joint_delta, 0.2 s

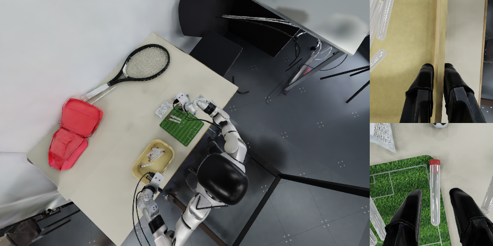R joints -54 -44 10 24 95 68 -54, 367 -219 38, 47 -8 -88, -20 -98 -2, 30. L joints -3 82 -5 -15 -23 7 -61, 210 190 50, 12 -54 -83, -99 -8 -9, 5. Camera 162 23 880, 15 -19 -97, -79 -61 0

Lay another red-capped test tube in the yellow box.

R470515544579429488586499 L500500500500500500500495
